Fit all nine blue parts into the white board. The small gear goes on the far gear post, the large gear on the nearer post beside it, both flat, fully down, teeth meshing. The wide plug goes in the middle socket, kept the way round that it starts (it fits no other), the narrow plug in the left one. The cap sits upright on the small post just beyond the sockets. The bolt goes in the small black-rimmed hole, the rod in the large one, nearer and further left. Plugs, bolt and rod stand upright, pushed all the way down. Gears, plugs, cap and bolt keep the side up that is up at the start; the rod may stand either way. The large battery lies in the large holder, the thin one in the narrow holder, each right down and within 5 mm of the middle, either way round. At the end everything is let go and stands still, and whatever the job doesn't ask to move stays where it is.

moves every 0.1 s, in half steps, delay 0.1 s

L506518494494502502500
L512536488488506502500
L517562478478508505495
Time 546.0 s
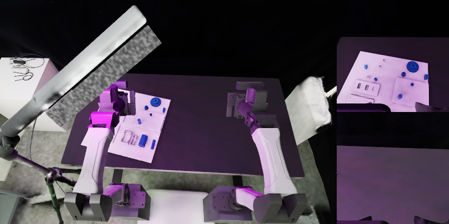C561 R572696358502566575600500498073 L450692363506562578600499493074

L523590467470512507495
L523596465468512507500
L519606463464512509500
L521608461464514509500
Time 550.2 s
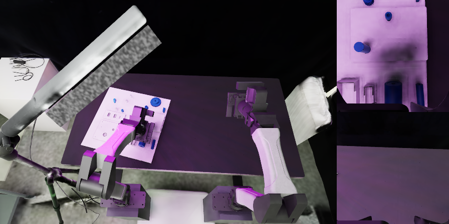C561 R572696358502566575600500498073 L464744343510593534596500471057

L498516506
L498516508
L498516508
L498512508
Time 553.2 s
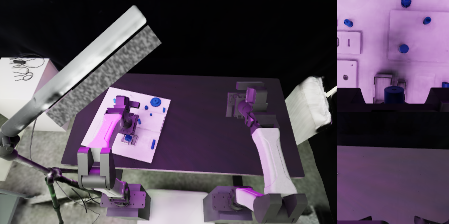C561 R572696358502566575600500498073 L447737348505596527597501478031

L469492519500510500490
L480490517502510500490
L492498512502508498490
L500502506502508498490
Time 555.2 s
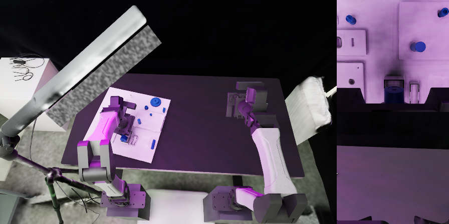C561 R572696358502566575600500498073 L442742349507597524596500473031

L500506504508500498490
L500508502
L502508500
L502506502
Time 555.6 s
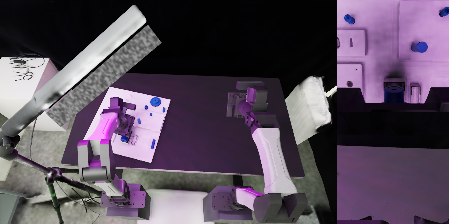C561 R572696358502566575600500498073 L442744350507596526596500473031

L502500502
L504498500
L504496502
L502496502
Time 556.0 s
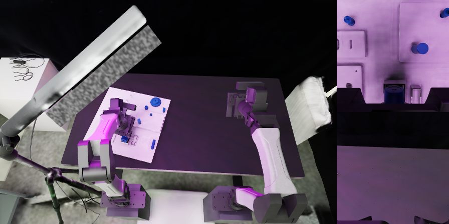C561 R572696358502566575600500498073 L442745350508596527596500473031

L502496502
L502496502
L504496502
L504496502
L502496502
L500496502
L500496502
L500496502
L500496502
L500496502
L498496502
L500498506
L502500508
L502500512
L502502514
L502502516
L504504514
L502506510502502500490
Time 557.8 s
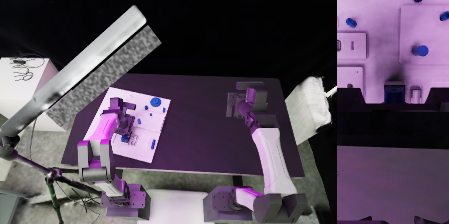C561 R572696358502566575600500498073 L442744351508596528597500474031

L500508508506502498490
L500510506510502498490
L500512504514502496490
L502510504518502496490
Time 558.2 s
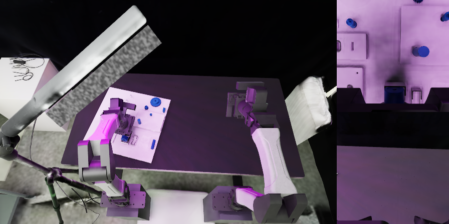C561 R572696358502566575600500498073 L442745351507595529597500474031

L504506504518502494490
L504506504516502494490
L504508504512504494490
L504508504508504496490
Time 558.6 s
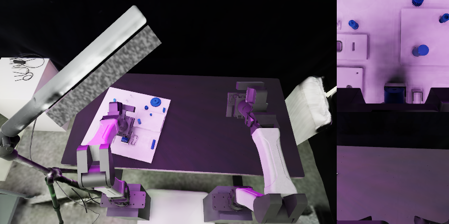C561 R572696358502566575600500498073 L442746351509593536597501475031

L502508504506504498490
L502506504504504498490
L502506504504504498490
L502504504504504498490
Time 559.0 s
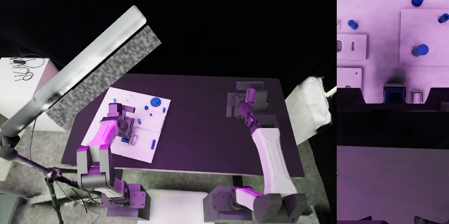C561 R572696358502566575600500498073 L442747351509592537597500475031

L502504504504504498490
L502504504
L502502504
hold
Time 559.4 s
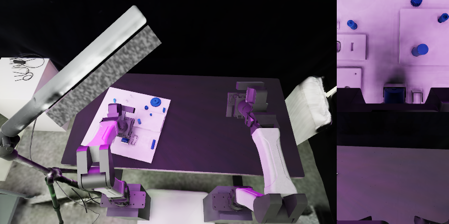C561 R572696358502566575600500498073 L442747351510592538597500474031

hold
hold
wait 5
L500502502502500500518
L500502502502500500518
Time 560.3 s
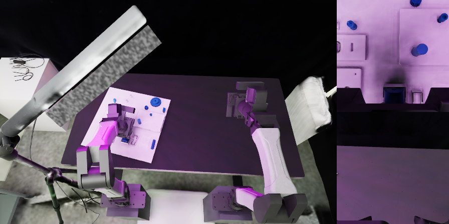C561 R572696358502566575600500498073 L442747351511592538596500474031

L500502502500500500515
L500504488494500500500
L500504488494500502500
L498504494
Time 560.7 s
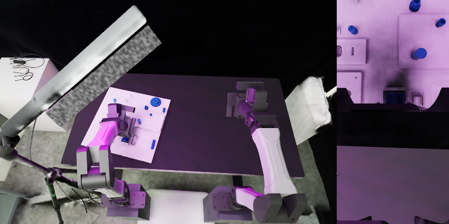C561 R572696358502566575600500498073 L442747352512591540596500473047

L498502494
L496474504502498502500
L496444514508500502500
L501418522512500502500
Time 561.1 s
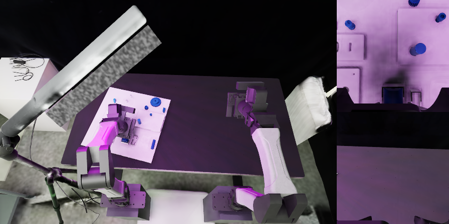C561 R572696358502566575600500498073 L443747350512592537596498473047

L507398532516500504500
L532428513512498504500
L556466494504496502500
L567494478
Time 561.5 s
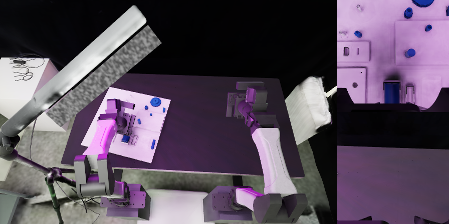C561 R572696358502566575600500498073 L445736351511591540596500472047

L569502474496492500495
L571506468494488502495
L565506472496488502500
L567508472494486502500
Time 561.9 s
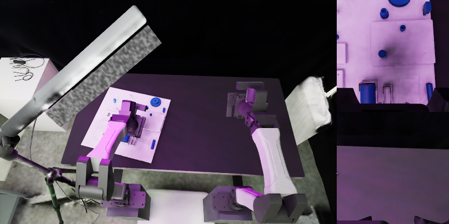C561 R572696358502566575600500498073 L458736347513592537595499469040

L565508476494486502500
L563506480496486500500
L540506491496486500500
L528514491496486502500
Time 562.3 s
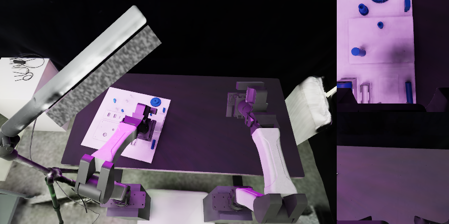C561 R572696358502566575600500498073 L469737343512593535596499470042

L524520491496488504500
L528520489496492502500
L524522489496492502500
L520522491496494502500
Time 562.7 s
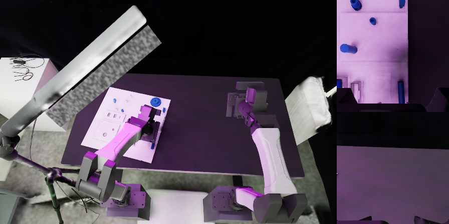C561 R572696358502566575600500498073 L473738341510594534596499473042

L514522492496494502500
L510524494498494502500
L508526494498494502500
L508528494
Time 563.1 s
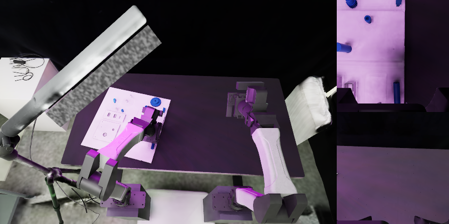C561 R572696358502566575600500498073 L475740340510594533597499474042

L510528492
L506522494
L504518494
L502514496
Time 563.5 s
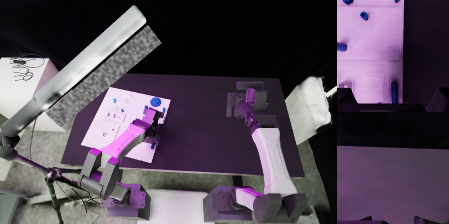C561 R572696358502566575600500498073 L476742340510594533597499475042

L502512496
L502512498
L504512498
L502510498
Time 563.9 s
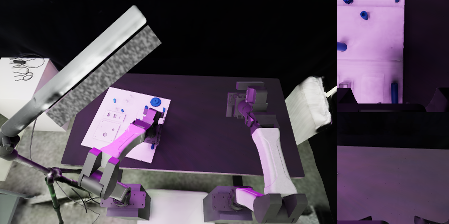C561 R572696358502566575600500498073 L476743340509594533597499475042

L500506498
hold
hold
hold
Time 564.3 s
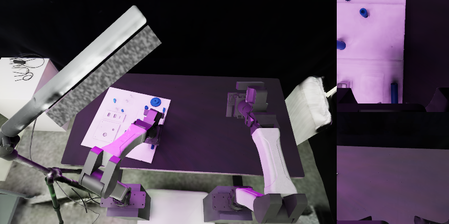C561 R572696358502566575600500498073 L476744339508594532597500476042

L502510502
L504518504500498500500
L502520502
L500518500
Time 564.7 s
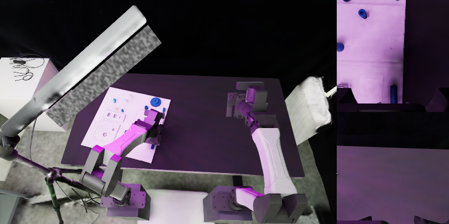C561 R572696358502566575600500498073 L477746340508594533597500477042

L500516502500498500500
L500514502
L500516500
L498516500
